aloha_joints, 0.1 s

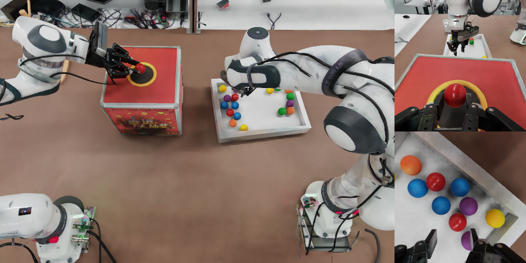R joints 66 24 -37 -121 23 139 -116, 498 -235 100, 0 0 -100, 76 65 0, 51. L joints 2 -3 -22 -129 -69 125 114, 486 186 321, 2 -82 -58, -100 -2 0, 33. Camera -73 23 1027, 38 -5 -92, -9 -100 2
[0.036, -0.046, -0.380, -2.244, -1.206, 2.177, 1.984, 0.39, 1.158, 0.418, -0.648, -2.119, 0.400, 2.427, -2.018, 0.60]

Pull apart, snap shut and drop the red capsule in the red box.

[0.036, -0.046, -0.379, -2.244, -1.206, 2.177, 1.984, 0.00, 1.157, 0.427, -0.648, -2.112, 0.399, 2.426, -2.013, 0.59]
